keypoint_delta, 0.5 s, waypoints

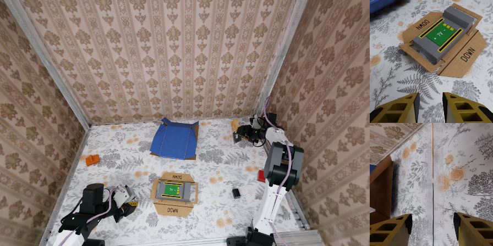R 313 786 626, -51 67 54, 77 64 -6, 45. L -230 778 257, 64 61 46, 59 0 -81, 26. Camera 896, -1 74 67, 100 1 0

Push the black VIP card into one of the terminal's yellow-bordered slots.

R500503500502501500495496500 L500500500503500496498500503
